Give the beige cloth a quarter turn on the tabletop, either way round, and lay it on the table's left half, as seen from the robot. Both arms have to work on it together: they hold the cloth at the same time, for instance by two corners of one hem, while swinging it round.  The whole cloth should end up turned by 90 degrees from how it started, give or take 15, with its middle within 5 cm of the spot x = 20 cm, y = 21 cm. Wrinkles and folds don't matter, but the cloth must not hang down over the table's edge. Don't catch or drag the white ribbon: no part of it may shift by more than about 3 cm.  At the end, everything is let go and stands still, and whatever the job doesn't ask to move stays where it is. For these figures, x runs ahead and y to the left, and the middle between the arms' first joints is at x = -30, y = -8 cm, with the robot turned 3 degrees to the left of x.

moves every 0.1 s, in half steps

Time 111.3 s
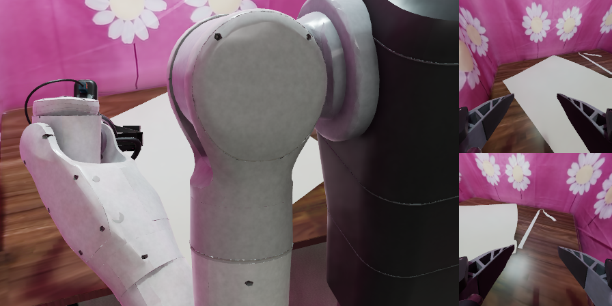C538 R594639477453558567582499557080e625626360 L450635432493555583600503506080e502628323

L499502508e496500504
L501506528504504498500e483504510
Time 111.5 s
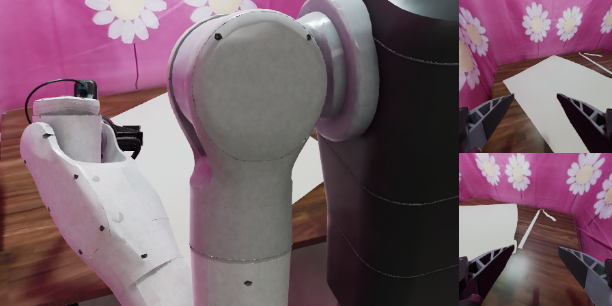C538 R594639477453558567582499557080e625626360 L450635433494555583600503505080e501628324

L502512559509508495500e464506521
L502522583511510493500e447506531
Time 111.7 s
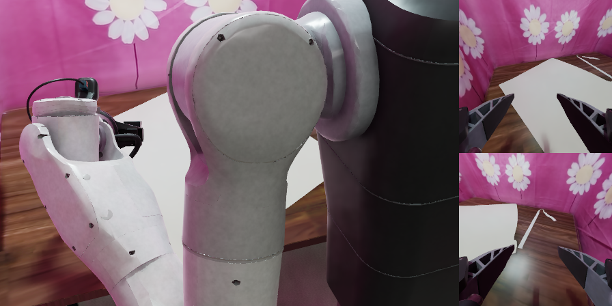C538 R594639477453558567582499557080e625626360 L450636440497552585600501503080e497628326

L500530600511510491500e434504540
L497542608509506491500e425500547
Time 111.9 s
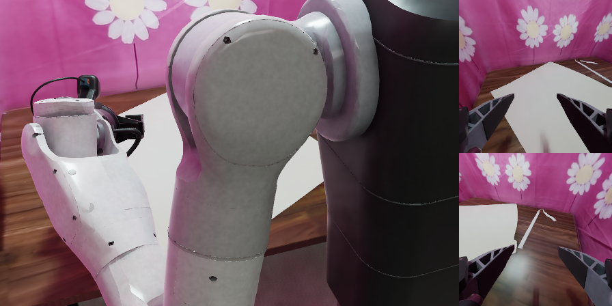C538 R594639477453558567582499557080e625626360 L450640451501548588600497500080e490628330

L485552607505502490500e419492550
L472566598501498492500e415484552
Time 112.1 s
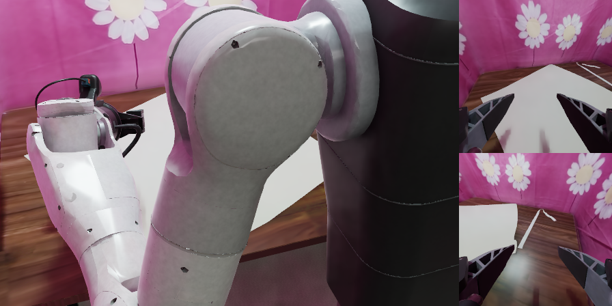C538 R594639477453558567582499557080e625626360 L448645461503546589600494500080e482627335

L446574583494490495500e415476552
L424584561488482497500e419470550
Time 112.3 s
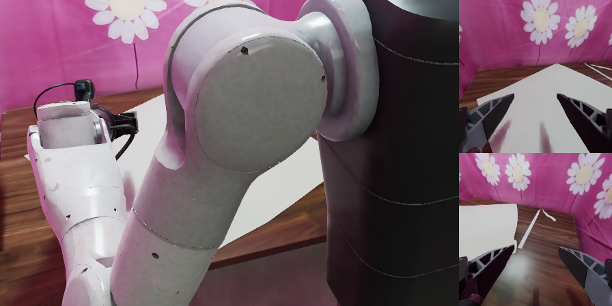C538 R594639477453558567582499557080e625626360 L442653469499548588600492505080e473625340

L398582538486474501500e423464545
L378578512483470504500e432460538
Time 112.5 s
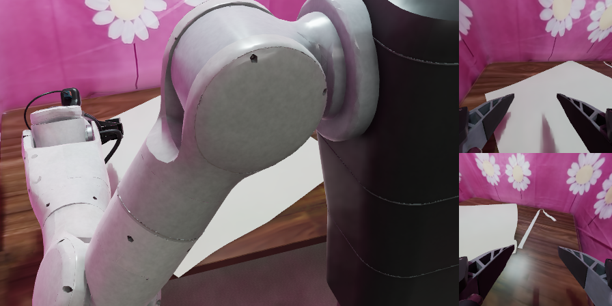C538 R594639477453558567582499557080e625626360 L431661472490552585598492516080e466621345

L370566491483468508500e441460530
L376550478485470509500e453464524
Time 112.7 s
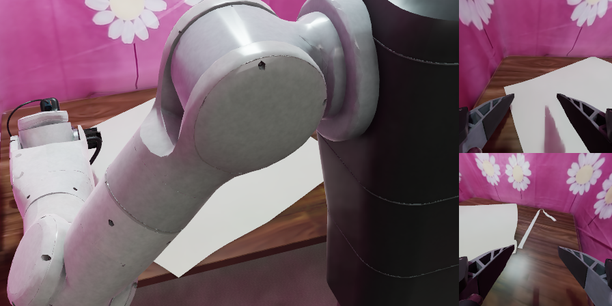C538 R594639477453558567582499557080e625626360 L421666471482556581597495525080e461618347

L400534472489476507500e466472515
L436518480493484505500e481484508
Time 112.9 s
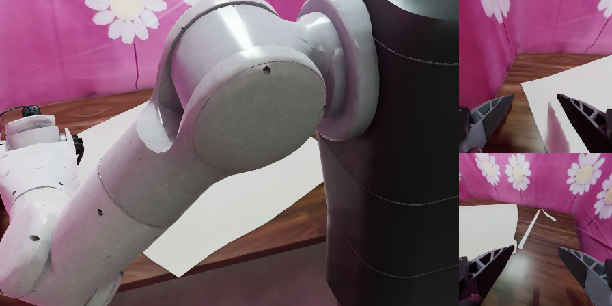C538 R594639477453558567582499557080e625626360 L409670468472559576594499535080e457615349

L475508491498494504500e492494503
L494502499
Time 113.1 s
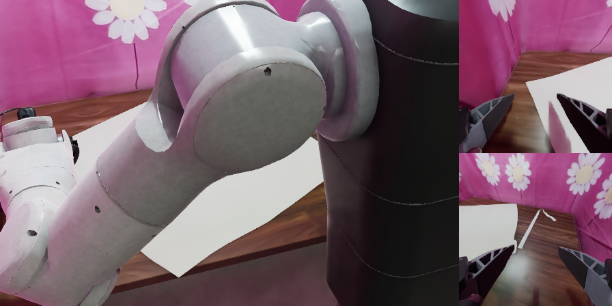C538 R594639477453558567582499557080e625626360 L407671467470559575593500536080e457614349

hold
hold
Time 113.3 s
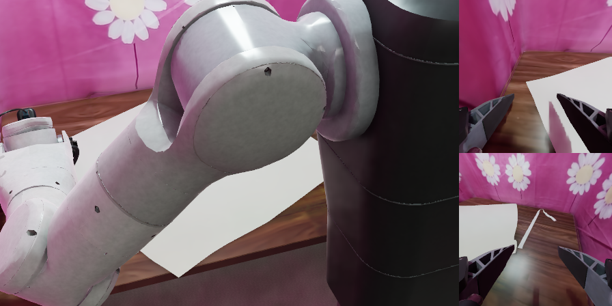C538 R594639477453558567582499557080e625626360 L407671467470559575593500536080e457614349

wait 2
R494502499e498502502
R476510498498494502500e495504508
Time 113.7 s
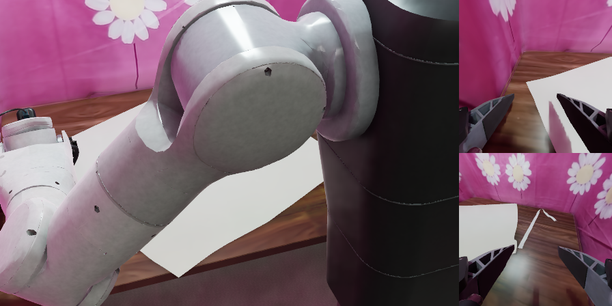C538 R593639477453558566581500558080e625626360 L407671467470559575593500536080e457614349

R450522497493488505500e488510515
R424530495489484507500e482516524
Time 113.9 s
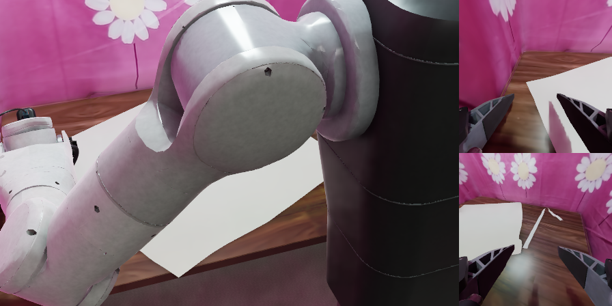C538 R587642476449559562578503562080e624627362 L407671467470559575593500537080e457614349

R398534490489478507500e475518532
R377534484489472507500e470520537
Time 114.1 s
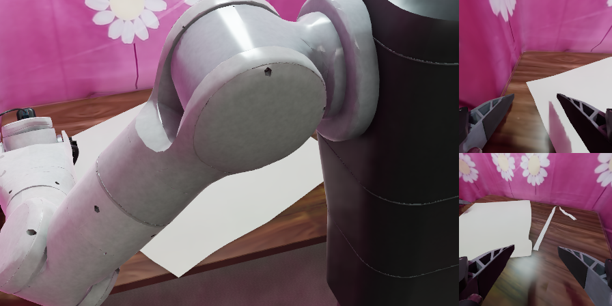C538 R576646474442561555572507569080e621629365 L407671467470559575593500537080e457614349

R360534474487468507500e465520545
R343530464485462507500e461520550
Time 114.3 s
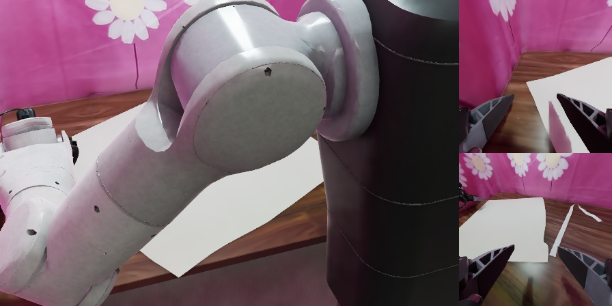C538 R561651470435562543563513577080e618631369 L407671467470559575593500537080e457614349

R332524451488458503500e458520556
R331518441490454499500e454516558
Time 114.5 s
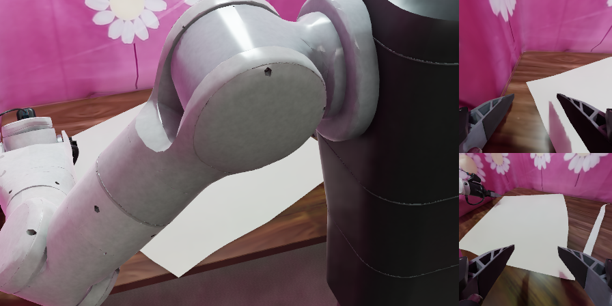C538 R544654464429564529550517585080e614633375 L407671467470559575593500537080e457614349

R333514425492450497500e452514562
R341510416495450491500e452510564
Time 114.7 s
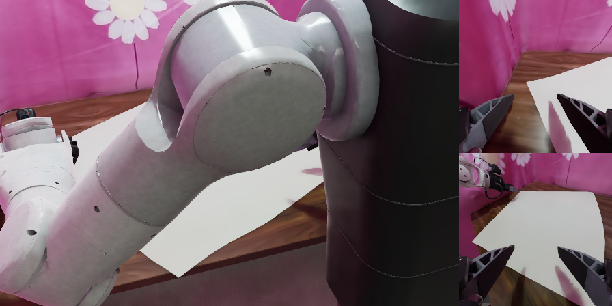C538 R531656458427566518538518591080e611634379 L407671467470559575593500537080e457614349

R354510407499448488500e452504564
R373510403504448484500e452500564
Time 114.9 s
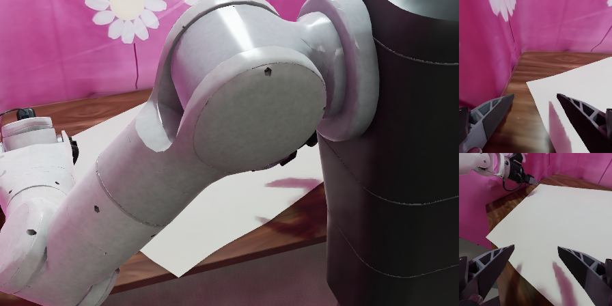C538 R516658447428570503521518596080e606634385 L407671467470559575593500537080e457614349

R395514403506450480500e452496562
R415516407510452477500e454492560
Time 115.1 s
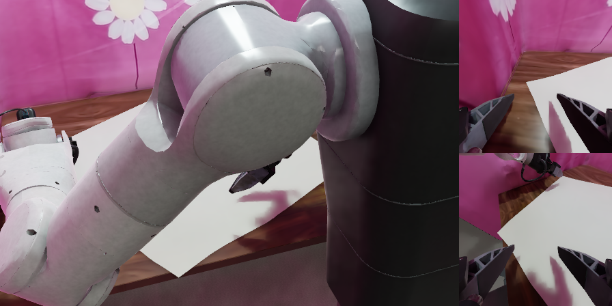C538 R503661434437576489501515599080e600634392 L407671467470559575593500537080e457614349

R434520417514456475500e456490556
R453522429516460475500e461488550
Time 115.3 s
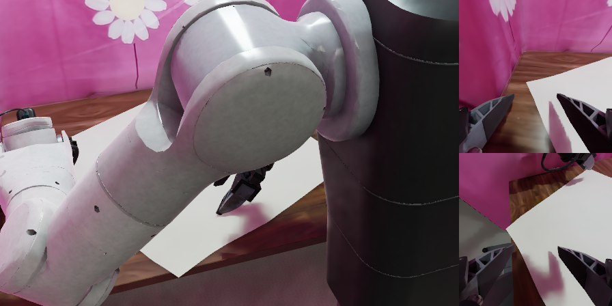C538 R498664425446583484486511598080e596633397 L407671467470559575593500537080e457614349

R468524441518466478500e465486545
R480524454518470480500e470486539
